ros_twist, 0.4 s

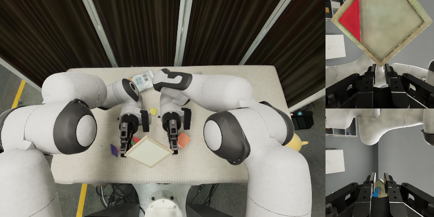R 311 -48 239, -87 -6 48, 48 2 88, 17. L 299 126 238, -88 -3 47, 47 2 88, 17. Camera 183 -17 866, 40 2 -92, 1 -100 -1

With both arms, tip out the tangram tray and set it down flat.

right_twist: {linear: {x: 0.000, y: -0.010, z: 0.004}, angular: {x: 0.00, y: 0.13, z: 0.00}}
right_gripper: {position: 0.017}
left_twist: {linear: {x: -0.001, y: -0.009, z: 0.005}, angular: {x: -0.02, y: 0.13, z: 0.00}}
left_gripper: {position: 0.017}
